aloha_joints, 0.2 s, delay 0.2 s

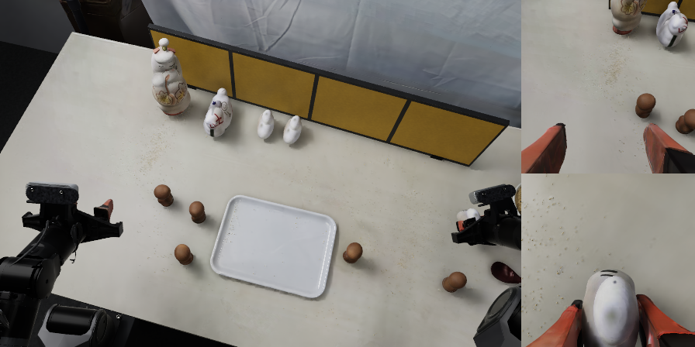R joints -27 118 -74 37 43 -82, 424 -408 57, 40 25 -88, 50 -86 -2, 40. L joints 7 35 -31 0 44 0, 199 330 228, 74 14 -66, 17 -99 -2, 57. Camera -8 -48 985, 42 11 -90, 26 -97 0
[0.129, 0.611, -0.543, -0.008, 0.764, 0.009, 0.57, -0.465, 2.063, -1.297, 0.653, 0.755, -1.437, 0.40]

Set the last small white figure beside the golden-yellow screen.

[0.129, 0.611, -0.543, -0.008, 0.764, 0.009, 0.58, -0.371, 1.717, -1.289, 0.453, 1.018, -1.057, 0.35]
